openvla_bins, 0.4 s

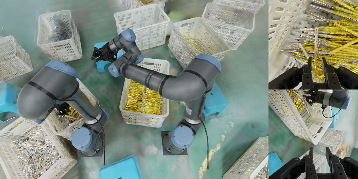R -260 -202 946, -77 32 55, -62 -24 -74, 30. L -532 185 1144, 17 63 75, 23 -77 59, 24. Camera 1230, -1 -49 -87

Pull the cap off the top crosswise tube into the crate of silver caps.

117 129 124 125 127 140 89 130 139 144 128 128 128 67
